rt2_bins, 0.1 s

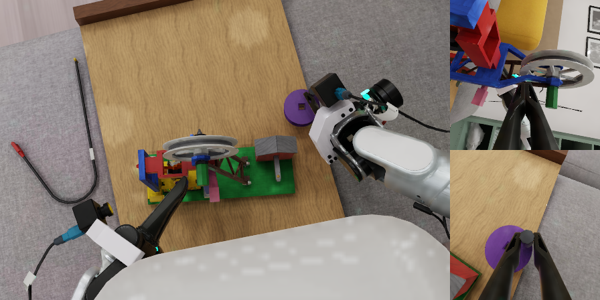R 356 -157 97, 74 21 -64, 39 -91 16, 12. L 245 53 200, 69 -71 -8, 20 7 98, 0. Camera 163 17 781, 19 -4 -98, -20 -98 0

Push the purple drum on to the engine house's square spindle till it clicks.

0 125 127 129 124 125 132 255 127 128 124 133 132 129 255
